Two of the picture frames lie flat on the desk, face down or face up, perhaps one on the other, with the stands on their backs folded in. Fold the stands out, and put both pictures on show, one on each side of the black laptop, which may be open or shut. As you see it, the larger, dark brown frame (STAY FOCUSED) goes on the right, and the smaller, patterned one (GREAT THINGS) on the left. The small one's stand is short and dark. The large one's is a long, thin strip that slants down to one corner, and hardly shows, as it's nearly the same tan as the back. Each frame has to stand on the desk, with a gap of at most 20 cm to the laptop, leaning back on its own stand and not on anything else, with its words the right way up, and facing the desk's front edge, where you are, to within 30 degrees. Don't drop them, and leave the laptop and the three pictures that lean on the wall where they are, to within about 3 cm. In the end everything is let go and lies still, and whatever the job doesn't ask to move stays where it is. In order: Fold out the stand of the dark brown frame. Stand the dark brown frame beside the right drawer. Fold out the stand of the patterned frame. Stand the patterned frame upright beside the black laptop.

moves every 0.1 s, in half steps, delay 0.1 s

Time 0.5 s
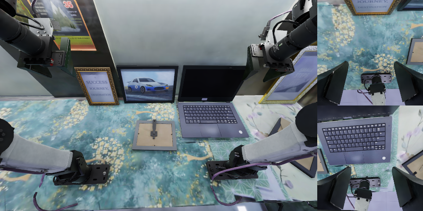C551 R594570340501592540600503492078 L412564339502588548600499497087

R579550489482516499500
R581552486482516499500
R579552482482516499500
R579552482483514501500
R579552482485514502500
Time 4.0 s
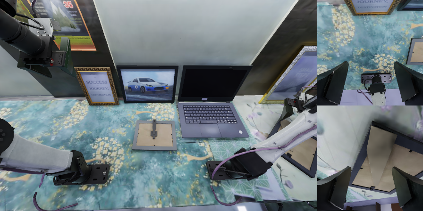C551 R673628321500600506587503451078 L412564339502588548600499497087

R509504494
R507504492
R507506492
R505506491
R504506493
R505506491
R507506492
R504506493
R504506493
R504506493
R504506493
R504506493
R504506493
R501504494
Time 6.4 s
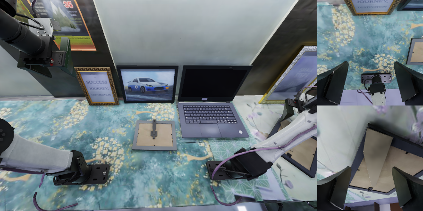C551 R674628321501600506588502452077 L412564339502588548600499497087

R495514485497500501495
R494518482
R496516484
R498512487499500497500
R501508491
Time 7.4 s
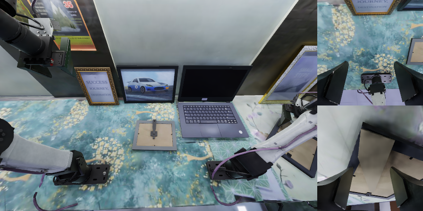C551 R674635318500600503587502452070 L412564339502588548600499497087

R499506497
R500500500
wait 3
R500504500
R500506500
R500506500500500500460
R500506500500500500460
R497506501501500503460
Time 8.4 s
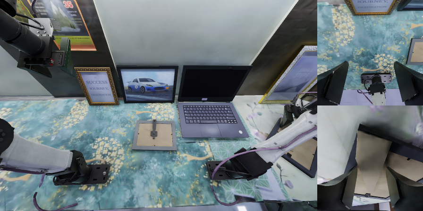C551 R675636318502600503588500452049 L412564339502588548600499497087

R495506501501500503460
R495506501501500503460
R495506501501500503460
R495506501
R495506501
R495506501
R496504500
R496504500
R496504500
R496504500
R496504500
R496504500
R496504500
R496504500
R496504500
R496504500
R496504500
R496504500
R496504500
R496484500510500495490
R495464497520500486490
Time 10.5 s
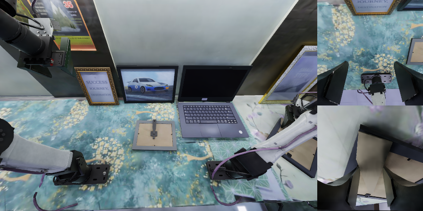C551 R675636318502600504588500452043 L412564339502588548600499497087

R493448496530500478490
R502432501535500472490
R511416509543500468490
R520404517547500461490
R518400516548498459490
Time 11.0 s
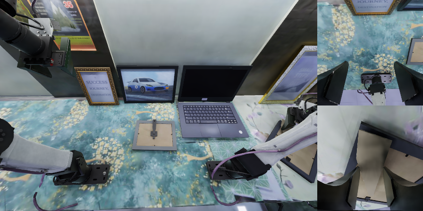C551 R670633313510598515587499451043 L412564339502588548600499497087

R517402515548498459490
R514404511547498461490
R514404511548498459490
R512406507548498459490
R509408505548498459490
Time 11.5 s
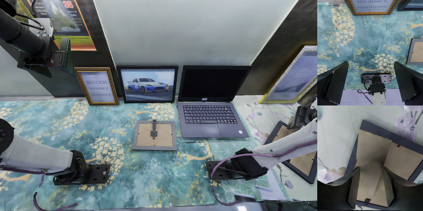C551 R668623310526589536586495450043 L412564339502588548600499497087

R505410503547498461490
R503412502547496461490
R500414500545496460490
R498416496545496460490
R492400505536496471490 L518506501500500493493
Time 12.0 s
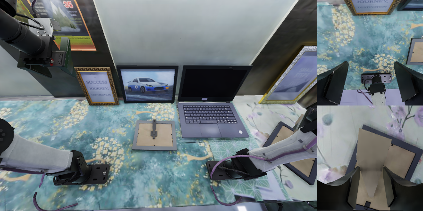C551 R665616306542573555585491447043 L412564339502588548600499497087

R487382513529494483490 L534514502500500488493
R484364523522492490490 L548520506500500481495
R488374523520494491490 L544510505503500483500
R470374522522492490490 L549500504507500481500
R446386519525492494490 L553498502508500479500
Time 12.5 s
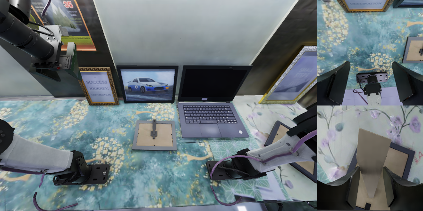C551 R661606306543565563585494448043 L416569340507589544600494498080

R429386517528490496490 L562502498506500475500
R446392516527490491490 L553496497506500478500
R443398521527488491490 L553494497506498478500
R433408525529486492490 L557496495506498478500
R420406528530484493490 L563498492506498475500
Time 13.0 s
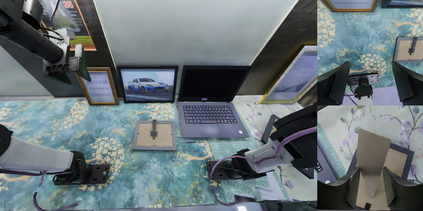C551 R651597307538561570587502451043 L423571340514589544599485499080

R432414524526486492490 L554494493506498478500
R430418527526484492490 L554492493506498478500
R423422531526482495490 L556494492505498477500
R412418533527480493490 L564496487503500476500
R426424530526482492490 L553492490504500479500
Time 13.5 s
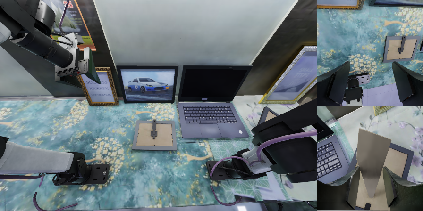C551 R638589310531553578590509458043 L433574339523588542597474500080

R421424534524480491490 L551492489505498477500
R414428537525476494490 L555492487503498476500
R403424537525474494490 L563494482501498475500
R419430530523478493490 L553490486502498478500
R415430528523476493490 L552490487502498478500
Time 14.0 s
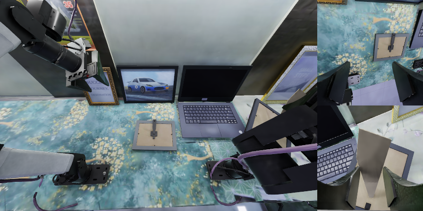C551 R625582314524546585594512468043 L442577337531586540594465501080

R410432529523472493490 L553490486501498475500
R397430531524468491490 L563492482499498474500
R413434524521474492490 L553488483500498477500
R410434520521472492490 L553488483500498477500
R408436517521470492490 L554488481500498477500
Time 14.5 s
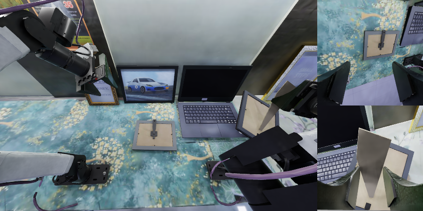C551 R612577318512540591597513481043 L450579334538584538590457504080

R394430517524466491490 L560490478499498474500
R410432513522472490490 L551486482500498477500
R408432510522470490490 L551486482498498476500
R404434505522466490490 L554486481498498476500
R390430504525462489490 L562490475495500474500
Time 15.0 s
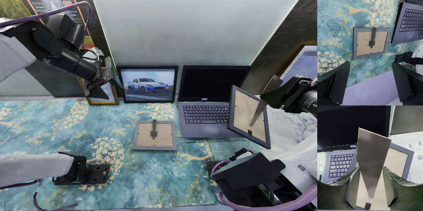C551 R598572320499534594599511497043 L458580331545582536586449507080

R412434503522470490490 L547486480497500477500
R410434497521468492490 L549484481498498476500
R409434492521466492490 L556486478498498473500
R404432489521462492490 L560488474496500472500
R392428481524458491490 L567486470494500471500
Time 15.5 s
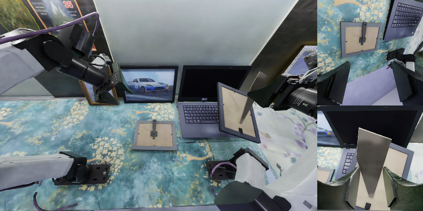C551 R583570320481530593598512516043 L467583327553579532580442511080

R388424476526454492490 L571484471494498468500
R404426477525460494490 L562484475494498471500
R408428475523458497490 L568482473493498470500
R407430472519454500490 L575482473492498467500
R403434471515448502490 L586486466490500463500
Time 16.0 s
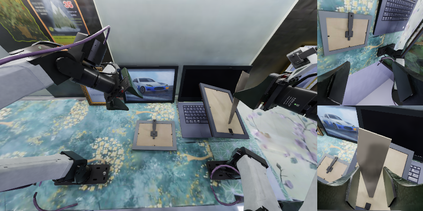C551 R567567318456527586590515541043 L478585322561574528573434516080

R407440472511448505490 L588484462488500462500
R420454482502454508490 L589480465489498461500
R427464489497456510490 L589476465490498459500
R439468496494464506490 L584472466492498460500
R451468503498472503490 L573468472492500463500
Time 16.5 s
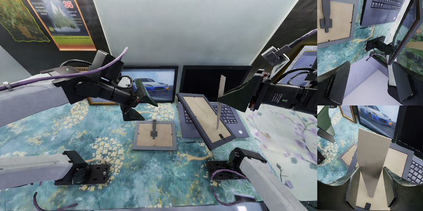C551 R550568314427531561569528567043 L493590314571567520563426523080

R462464505503478502490 L565462478495500466500
R476454504513488501490 L545462488498500473500
R478450505515490502490 L539468486498500476500
R477450503515490502490 L533476485496502479500
R475450503515488502490 L531480479497504482500
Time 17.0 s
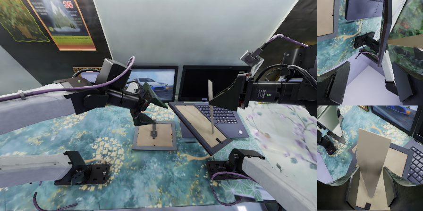C551 R544573314420538547559538571043 L502589311579559518553420527080

R476452504515490502490 L529478483497504482500
R479450504517492503490 L528480484499504483500
R481448505516492505490 L525482485498502485500
R481448505516492505490 L525484485497504486500
R480448506516492505490 L523484486497502486500
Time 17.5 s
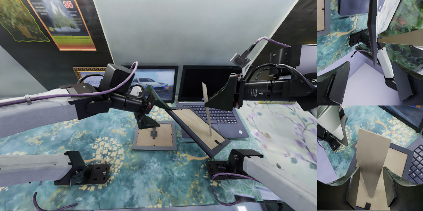C551 R541576314418541539556542572043 L506589308582555516549418529080

R484444504519494507490 L517486492500502488500
R488438504522496506490 L513488494499502490500
R492438505524498507490 L511486497500502493500
R491436504524498507490 L509486496501502494500
R491436504524498507490 L509488496501502494500
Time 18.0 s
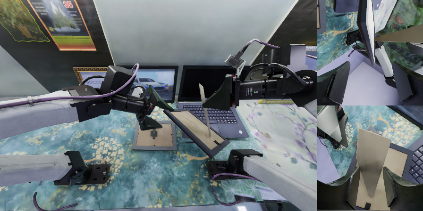C551 R540577315417543536554545571043 L507588307584553516547417530080

R491436504524498507490 L509488496501502494500
R491436504524498507490 L509488496501502494500
R491438504524498507490 L509488496501502494500
R492444502522498506490 L509488496501502494500
R492452498519496504490 L507490497501502494500
R491454495517496506490 L504494500
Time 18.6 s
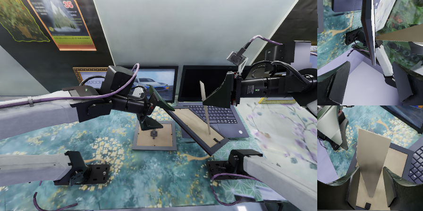C551 R540575316417542538555543572043 L508588307584551516546416529080

R493454496517496506490 L503496499
R493456496517496506490
R491458495517496506490
R491458495517496506490
R493456496517496506490
R493458496517496506490
R491458495517496506490
R491458495517496506490
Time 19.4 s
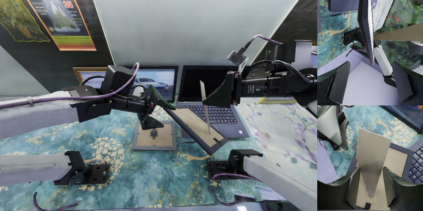C551 R540575316417542538555543572043 L508587307585550516544415529080

R491458495517496506490
R491458495516496505490
R491458495516496505490
R493460496516496505490
R495466497513496506490
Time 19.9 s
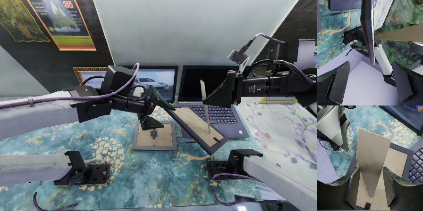C551 R540574316417541538554542573043 L508587306585550515544415529080

R495468497511496505490
R495468497511496505490
R495468497511496505490 L525514506
R495468497511498505490 L546526509497500501500
R495470497511496505490 L559532510
R495474497511498505490 L554522514
R495476497510496503490 L548502522506494494500
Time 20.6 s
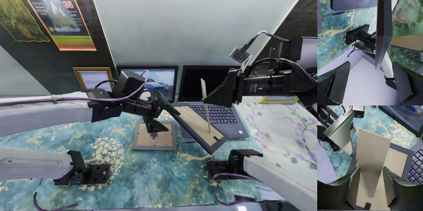C551 R540572316417540539554541574043 L514594305584553510548418531080

R495478497510498503490 L539490524509494494500
R495478497507498504490 L535486523509494494500
R495480497507498504490 L533482522509494494500
R495480497507496504490 L531478521509492494500
R495480497508496502490 L530478523510492495500
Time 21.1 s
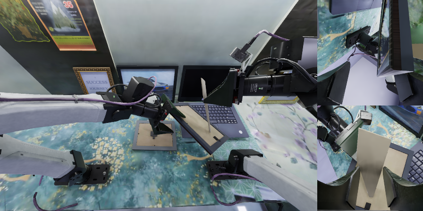C551 R540572316417540539554541574043 L519598306584553509548418532080

R495480497508496502490 L529480522510492495500
R495480497508496502490 L524478522510494495500
R495480497508496502490 L520476521508494495475
R495482497508498502490 L516474519508494495475
R495484497507498504490 L515472518508494495484
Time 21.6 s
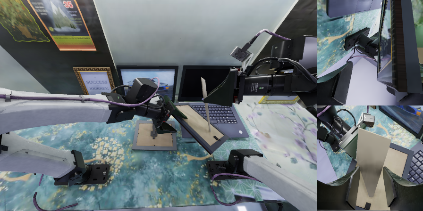C551 R540571316417539539554540574043 L522599307585552510547417531063

R497486498505498503490 L510482515508494498500
R497490498 L510484515507494500500
R498490499 L510484515505494499500
R498490499 L510484515505494499477
R498490499 L510484515505494499477
